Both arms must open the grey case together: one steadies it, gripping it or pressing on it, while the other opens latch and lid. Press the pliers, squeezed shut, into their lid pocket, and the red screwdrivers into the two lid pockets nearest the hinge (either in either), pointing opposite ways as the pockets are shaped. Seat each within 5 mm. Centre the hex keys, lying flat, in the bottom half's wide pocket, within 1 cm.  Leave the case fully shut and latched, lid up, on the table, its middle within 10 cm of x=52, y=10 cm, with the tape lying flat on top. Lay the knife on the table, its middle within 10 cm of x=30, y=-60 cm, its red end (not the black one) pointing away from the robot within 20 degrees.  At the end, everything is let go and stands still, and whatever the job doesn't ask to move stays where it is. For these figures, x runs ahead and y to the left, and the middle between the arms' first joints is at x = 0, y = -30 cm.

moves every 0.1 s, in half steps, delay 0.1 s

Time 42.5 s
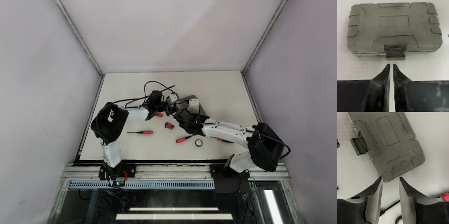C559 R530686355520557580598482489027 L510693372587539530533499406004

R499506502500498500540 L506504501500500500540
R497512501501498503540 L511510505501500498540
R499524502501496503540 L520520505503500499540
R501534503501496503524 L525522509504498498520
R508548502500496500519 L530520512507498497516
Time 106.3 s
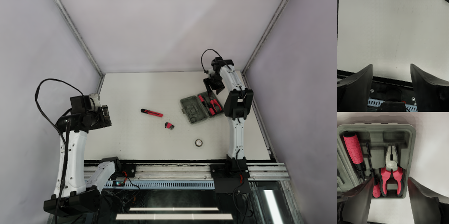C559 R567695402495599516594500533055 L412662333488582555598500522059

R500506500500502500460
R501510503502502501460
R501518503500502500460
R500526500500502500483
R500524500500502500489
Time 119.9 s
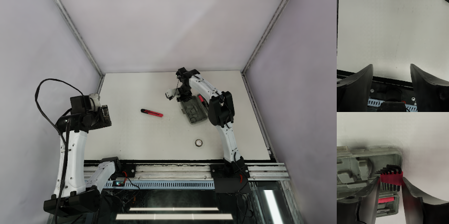C559 R520698394479597509467484593035 L412662333488582555598500522059

R502494501
R500494500
R500494500
R500494500
R500494500
R500494500
R500494500
R499494502
R499494502
R499494502
R499494502
R497500501
R494506501503500502490
R494518494
R491526488
R490526489
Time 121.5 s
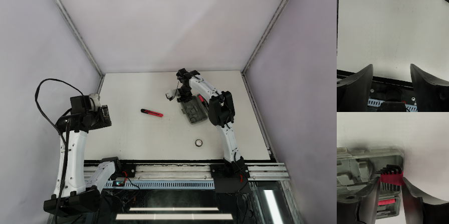C559 R520700394479597508467485593035 L412662333488582555598500522059

R487524494505498503490
R487522502506498501490
R488526500505498503490
R490520501
R492522498502500501490
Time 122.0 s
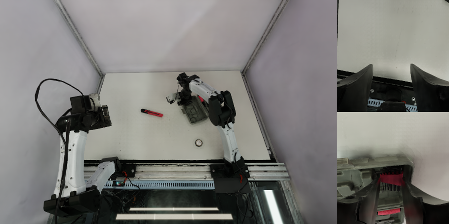C559 R521707392479597508467485593035 L412662333488582555598500522059

R489510498
R489508495
R491508495
R493508493
R493508493
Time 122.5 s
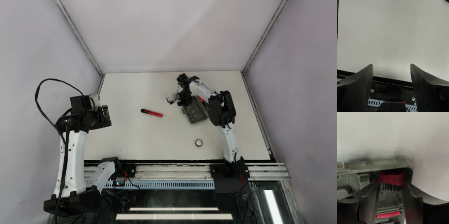C559 R521708393478597510467484593035 L412662333488582555598500522059

R492508490
R494508491
R494508491
R495508492
R495508492
R495508492
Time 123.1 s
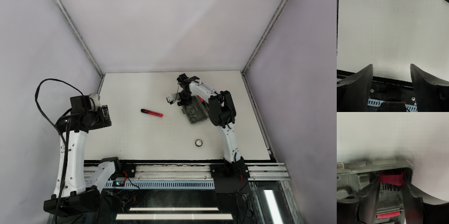C559 R521708393478597510468483593035 L412662333488582555598500522059

R495508492
R494508494
R494508494
R494508494
R494506494
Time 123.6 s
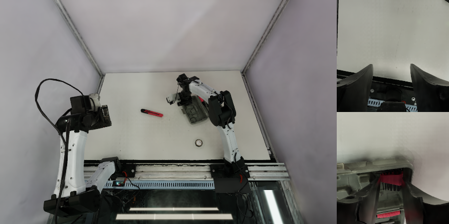C559 R521708393479597511468483593035 L412662333488582555598500522059

R495508492497498501514 L536506518503506495460
R495508492497498501508 L570510536506514490460
R497494489496498500507 L621520556509528482460
R502478492 L647530567509534477478
R503458495 L661538574509538475483
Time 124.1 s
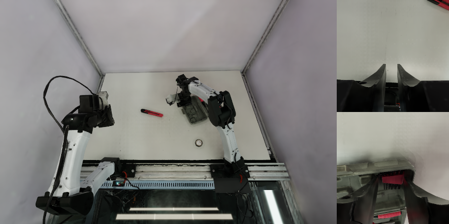C559 R520708392480597510467483593041 L427663338502581558600494505004

R503436495 L666536577510540473500
R501426498 L668530578511540471500
R503424507 L675526578513542468500
R505442510502502504500 L679524575513546468500
R506458509501504506500 L683522573514548466500
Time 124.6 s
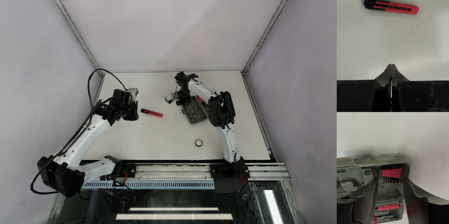C559 R518701391479597508466485593041 L458673350528580553595482476000

R526468507493522515500 L684520571514550466500
R543462510487540525500 L687508570515550465500
R570454512479562539500 L691496575516552463500
R601446520473578547500 L693488576519554462500
R618440521470588552500 L687490573518554464500
